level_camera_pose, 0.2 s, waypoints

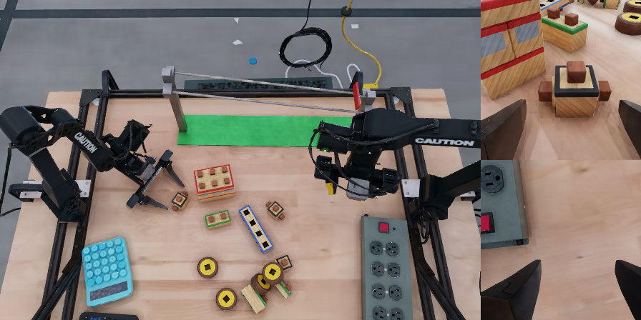R 242 893 315, -5 97 -25, -98 0 22, 56. L -196 1003 346, 79 39 -48, -52 0 -85, 70. Camera 1023, -1 91 41, 100 1 0
R561723329495597475402500522056 L451751336579539452448500415070

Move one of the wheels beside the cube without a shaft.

L447748338579538452448500414070
